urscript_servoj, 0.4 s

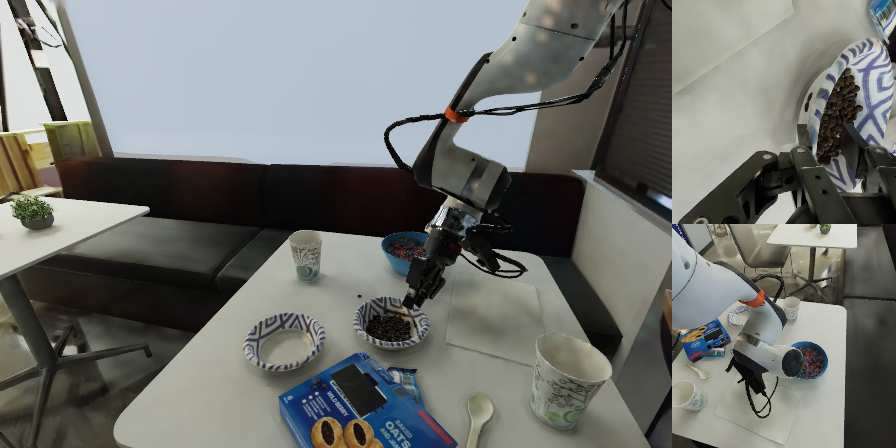R joints -18 43 1 -117 68 132 -64, 527 -20 41, 16 68 -72, 18 70 70, 30. Camera 328 522 471, 54 -74 -40, -82 -57 -2
servoj([-0.3099, 0.7531, 0.0172, -2.0476, 1.1856, 2.2976, -1.1174])
rq_move(169)

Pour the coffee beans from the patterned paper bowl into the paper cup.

servoj([-0.2919, 0.7855, 0.0195, -2.0256, 1.1994, 2.3407, -1.1230])
rq_move(172)
